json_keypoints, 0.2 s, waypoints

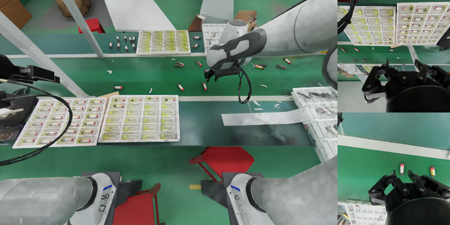R 608 -265 96, 4 0 -100, -12 99 0, 47. L 348 424 393, 46 1 -89, -1 100 1, 88. Camera 63 -2 708, 45 2 -89, 0 -100 -2
{"right": {"points": [603.6, -265.5, 216.3, 612.4, -298.7, 96.6, 604.5, -232.1, 96.3]}, "left": {"points": [292.6, 422.8, 499.1, 347.4, 477.8, 392.9, 348.6, 370.2, 392.4]}}

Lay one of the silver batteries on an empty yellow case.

{"right": {"points": [618.7, -259.2, 198.7, 625.5, -292.7, 78.9, 617.3, -226.4, 78.5]}}
